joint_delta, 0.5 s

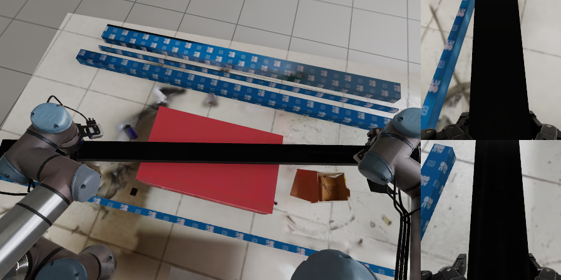R joints 66 -66 92 -127 -104 -130, 643 -535 160, 7 -30 -95, -97 -26 1, 78. L joints 83 -101 126 -108 -73 68, 364 487 164, -8 30 -95, 97 26 0, 74. Camera 277 -36 938, 32 9 -94, 28 -96 0

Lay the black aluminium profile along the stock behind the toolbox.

R500500500501500500450 L500499498503500499453
